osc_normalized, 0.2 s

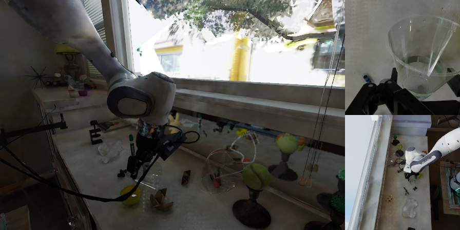R 456 22 42, -12 31 -94, -93 -36 -1, 70. Camera 208 -444 396, 63 72 -28, 75 -66 -2

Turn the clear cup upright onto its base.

[0.000, 0.000, 0.000, 0.000, 0.000, 0.000, -0.59]
